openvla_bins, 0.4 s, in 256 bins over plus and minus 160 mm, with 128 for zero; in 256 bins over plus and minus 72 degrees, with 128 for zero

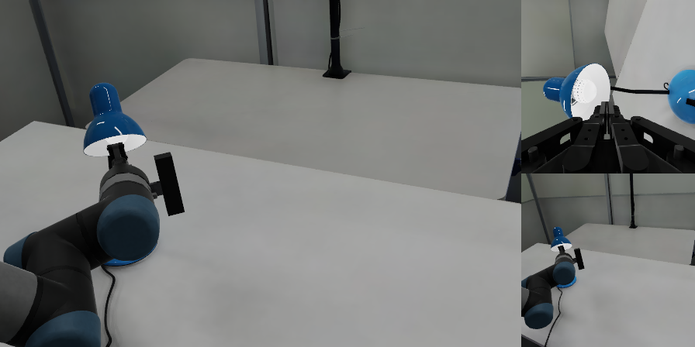R -235 -8 968, -26 -27 93, 17 93 32, 1. Camera 747, -10 -84 -53

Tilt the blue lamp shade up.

118 105 145 127 129 127 1
